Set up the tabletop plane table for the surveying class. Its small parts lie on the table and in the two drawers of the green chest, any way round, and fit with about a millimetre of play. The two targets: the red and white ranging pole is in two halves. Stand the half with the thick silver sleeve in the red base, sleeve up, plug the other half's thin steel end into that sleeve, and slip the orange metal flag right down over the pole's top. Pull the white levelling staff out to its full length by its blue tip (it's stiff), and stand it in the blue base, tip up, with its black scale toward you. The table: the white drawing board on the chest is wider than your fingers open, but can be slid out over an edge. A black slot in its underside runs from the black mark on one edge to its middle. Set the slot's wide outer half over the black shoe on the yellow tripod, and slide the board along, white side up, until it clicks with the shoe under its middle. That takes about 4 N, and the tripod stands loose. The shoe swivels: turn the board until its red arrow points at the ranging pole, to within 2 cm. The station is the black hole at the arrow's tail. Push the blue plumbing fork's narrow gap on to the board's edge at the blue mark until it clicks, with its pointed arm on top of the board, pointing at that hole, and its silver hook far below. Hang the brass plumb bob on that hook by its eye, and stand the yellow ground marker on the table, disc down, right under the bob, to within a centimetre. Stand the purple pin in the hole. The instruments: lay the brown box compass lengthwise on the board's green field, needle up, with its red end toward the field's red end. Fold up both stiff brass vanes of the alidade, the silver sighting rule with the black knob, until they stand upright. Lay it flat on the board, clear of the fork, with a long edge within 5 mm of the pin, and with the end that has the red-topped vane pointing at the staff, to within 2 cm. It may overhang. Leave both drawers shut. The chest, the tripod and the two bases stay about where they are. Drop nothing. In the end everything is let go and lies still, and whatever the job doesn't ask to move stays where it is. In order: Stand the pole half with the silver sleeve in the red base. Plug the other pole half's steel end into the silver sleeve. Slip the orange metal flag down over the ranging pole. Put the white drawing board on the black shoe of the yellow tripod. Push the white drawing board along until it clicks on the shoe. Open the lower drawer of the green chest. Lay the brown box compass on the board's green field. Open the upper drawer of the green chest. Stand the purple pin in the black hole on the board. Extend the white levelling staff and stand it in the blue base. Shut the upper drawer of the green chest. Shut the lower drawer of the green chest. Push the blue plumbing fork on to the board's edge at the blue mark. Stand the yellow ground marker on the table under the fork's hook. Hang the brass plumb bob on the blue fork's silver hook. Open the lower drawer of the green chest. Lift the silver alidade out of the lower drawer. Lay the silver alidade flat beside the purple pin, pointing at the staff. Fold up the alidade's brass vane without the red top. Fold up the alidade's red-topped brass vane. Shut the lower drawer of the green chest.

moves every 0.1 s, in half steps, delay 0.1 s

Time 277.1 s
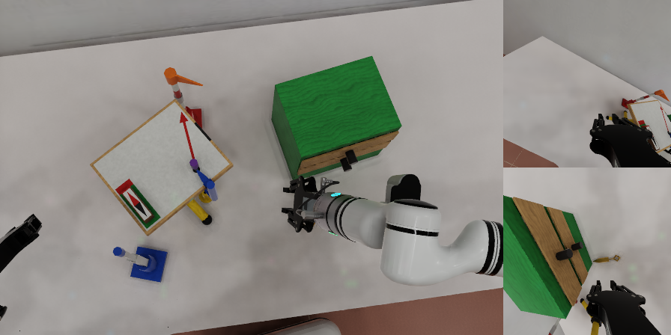C575 R518717297466590528488526404028e597640263 L424678279496585553582473550027e397604191

R510502497486534503500
R510504497486536501500
R512508497488536501500
R510506499490534501500
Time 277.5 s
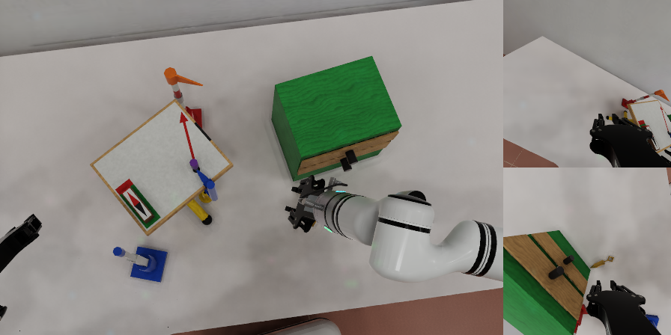C575 R520717297472592528462516409028e593643261 L424678279496585553582473550027e397604191

R512508499490536501500
R510508501490536501500
R510508499488536503500
R510506499490536501500
